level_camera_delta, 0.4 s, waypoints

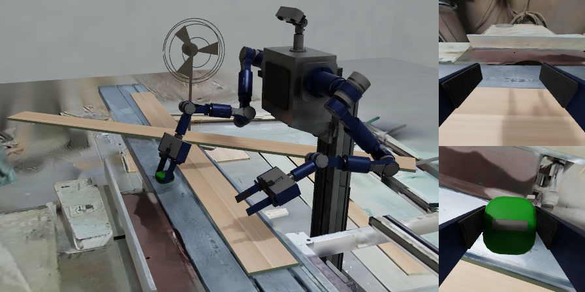R -236 789 1795, -37 89 -27, -59 0 81, 63. L 85 716 1396, -87 39 -31, -34 -2 94, 86. Camera 865, 0 34 94, 100 0 0

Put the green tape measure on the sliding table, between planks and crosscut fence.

R546502451499452500459 L500500500500500500500
